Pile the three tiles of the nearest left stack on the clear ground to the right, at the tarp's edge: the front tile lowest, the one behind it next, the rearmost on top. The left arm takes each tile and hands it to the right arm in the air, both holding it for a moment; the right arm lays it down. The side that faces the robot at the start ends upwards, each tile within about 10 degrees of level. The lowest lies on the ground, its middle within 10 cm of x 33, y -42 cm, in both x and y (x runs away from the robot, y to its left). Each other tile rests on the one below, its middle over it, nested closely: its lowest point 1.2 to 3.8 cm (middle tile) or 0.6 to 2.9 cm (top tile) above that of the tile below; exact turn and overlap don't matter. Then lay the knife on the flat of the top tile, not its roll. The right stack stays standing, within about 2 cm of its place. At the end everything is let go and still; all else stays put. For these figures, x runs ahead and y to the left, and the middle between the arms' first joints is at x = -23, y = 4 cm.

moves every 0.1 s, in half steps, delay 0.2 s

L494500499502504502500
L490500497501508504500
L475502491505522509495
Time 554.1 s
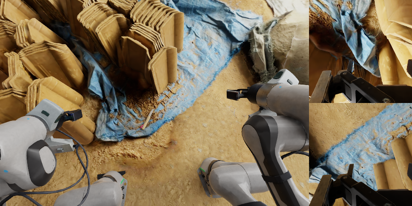C572 R592655314495588548401502486088e598614164 L412657290494589546401500486088e448613145

L459502487508534513495
L440504480516550518488
L433502475521560523493
L431502471525570525486
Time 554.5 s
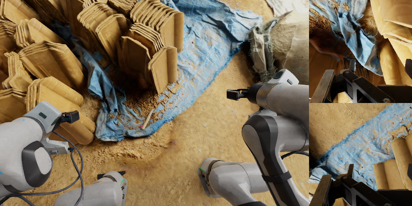C572 R592655314495588548401502486088e598614164 L406657289495588547400495499083e446614144

L436500468527574526493
L438498468529576526487
L439494470529578526493
L439492472529578528487
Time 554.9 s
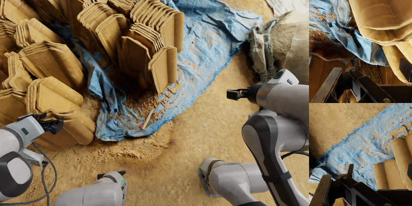C572 R592655314495588548401502486088e598614164 L393659285503584555407482532068e438619140

L437488472527578528493
L435488470525576527486
L433488469523574525493
L433498471522564521489
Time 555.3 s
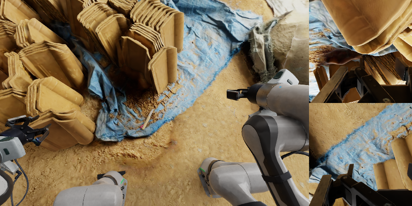C572 R592655314495588548401502486088e598614164 L381661281514578561428465560055e426627135

L435508474520556519500
L440524476514542514500
L446536479511530509500
L458538483509518505500
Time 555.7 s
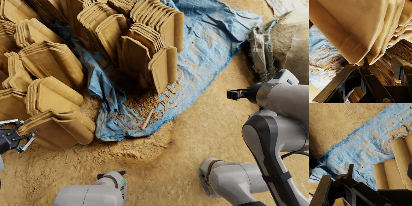C572 R592655314495588548401502486088e598614164 L370664277524575562452454574044e416633134

L466536486508512503500
L477524489506508503500
L485514494506506503500
L494500499506506503500
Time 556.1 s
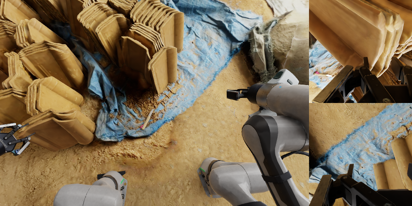C572 R592655314495588548401502486088e598614164 L363672274526575561456453577044e412635134

L498492502506504501500
L501490504506504501500
L501490504506504501500
L502490502506504501500
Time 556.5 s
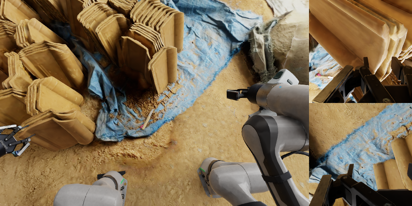C572 R592655314495588548401502486088e598614164 L362673274527575561457453577044e411636134

L502490502506504501500
L502490502506504501500
L504490500506504501500
L504494499
L504496499
hold
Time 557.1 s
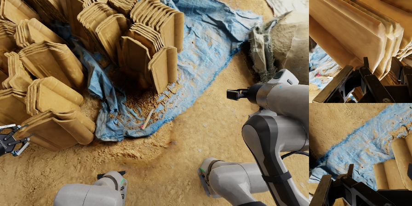C572 R592655314495588548401502486088e598614164 L362672274527574562458451576044e410638134

hold
hold
hold
hold
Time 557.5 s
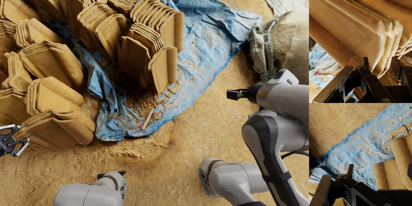C572 R592655314495588548401502486088e598614164 L362671274528572563459449576044e409641133

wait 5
L498510500
L496516500496502501500
L494530503494504501500
L491544507494508501500
L488546513494506499500
L486540516496506500500
L482528516
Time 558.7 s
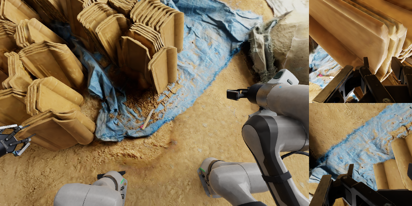C572 R592655314495588548401502486088e598614164 L362675274528574561461451578044e408640134

L478520515
L479518509
L481520504
L486526498
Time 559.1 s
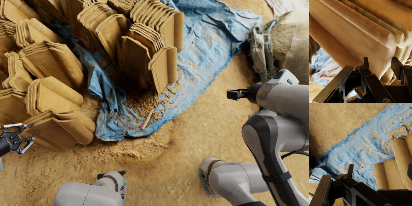C572 R592655314495588548401502486088e598614164 L363679276531575559462453580044e405640135

L489528495
L491530493
L495530491
L499528490
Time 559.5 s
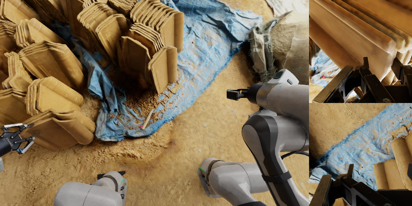C572 R592655314495588548401502486088e598614164 L362680276531574559462452579044e405640135

L502526486
L504522480501498504500
L507520473503498504500
L513518463505498505500
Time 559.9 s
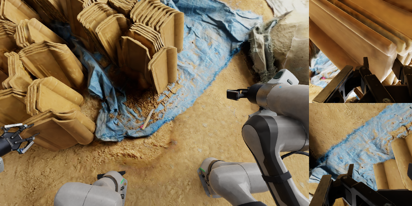C572 R592655314495588548401502486088e598614164 L361681276531574560462452579044e405640135

L518516456507498505500
L524512440511498505500
L529506429518498504500
L535502418522500503500
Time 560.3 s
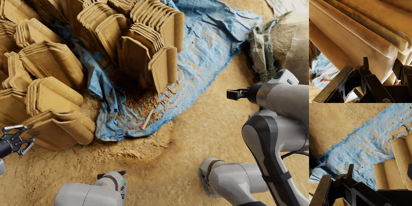C572 R592655314495588548401502486088e598614164 L361681273528574561463449578044e410642133

L537498412526500503500
L539494412530500502500e637584453
L539492416532502500500e642578463
L540494420534502498500
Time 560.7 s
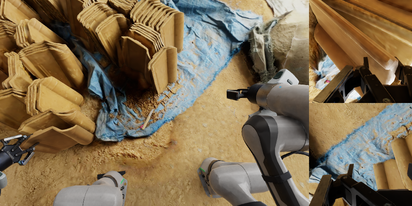C572 R592655314495588548401502486088e598614164 L363682262525571566464443574044e423648127

L540496424532502498500
L538494440531500498500e620542495
L536488458531500498500e603526501
L529482477524500499500
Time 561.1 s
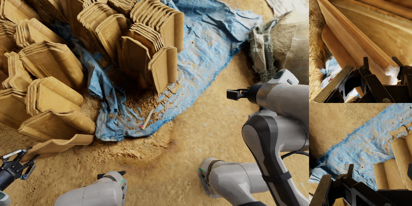C572 R592655314495588548401502486088e598614164 L365683249525564573465436568044e440654124

L521478491518500498500
L516464502514502498500e531480508
L513450506514502498500e521472509
L509450505510502499500
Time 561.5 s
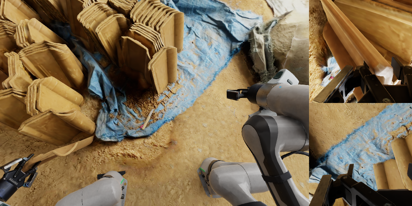C572 R592655314495588548401502486088e598614164 L368683244524559577465431563044e449656124

L504460499506500499500
L500474496
L499484494e519464510
L497488494e517466510
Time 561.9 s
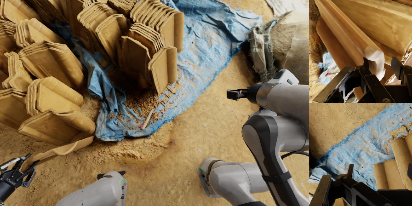C572 R592655314495588548401502486088e598614164 L369677245525557578466429562044e450655125

L497490494
L497492496
L497492496
L497494496
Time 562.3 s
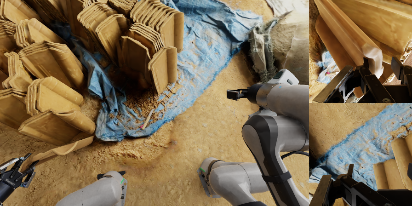C572 R592655314495588548401502486088e598614164 L369676245526556579466429561044e451653125

L496498498
L496500500
L496500501
L496498503
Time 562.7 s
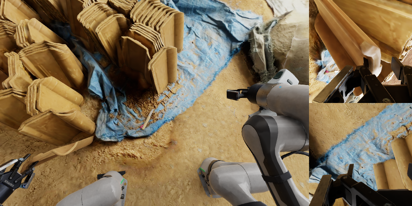C572 R592655314495588548401502486088e598614164 L369676244526555579465429561044e452650126

L496498503
L496498503
L496498503
L498498504
hold
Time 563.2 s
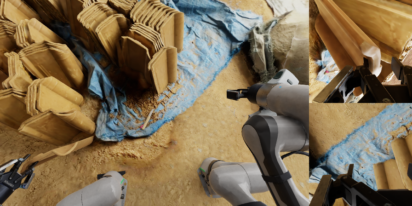C572 R592655314495588548401502486088e598614164 L369676244526555579465429561044e452650126

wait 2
L498502504494498499500
L493506505486498498500
L487514510467496494500
L480522514447494489500
L472530515429494487500
